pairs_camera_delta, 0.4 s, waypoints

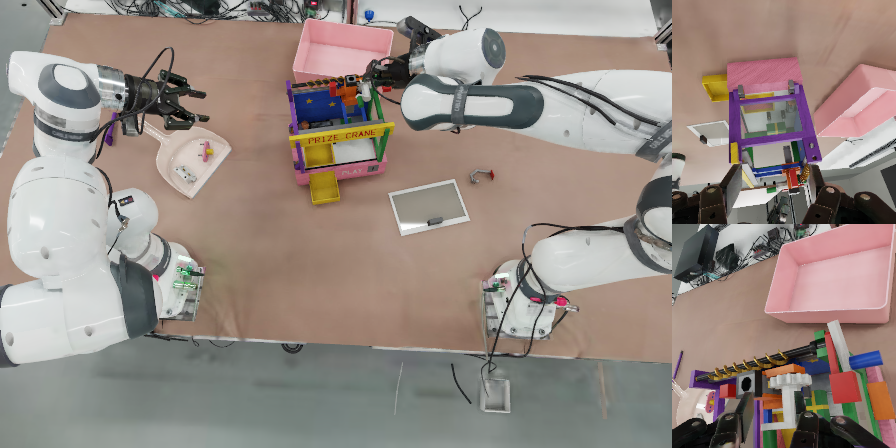R 95 -369 925, -53 -17 83, 83 9 55, 35. L -326 -290 881, 74 -4 68, -21 -96 17, 56. Camera 1090, 1 -32 -95

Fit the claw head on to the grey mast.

R: position x=+3 y=+7 z=-15 rotation rx=-8.1 ry=+4.3 rz=+9.1 grip=-1 | L: position x=-50 y=+14 z=+51 rotation rx=-7.5 ry=-13.0 rz=-5.4 grip=+7
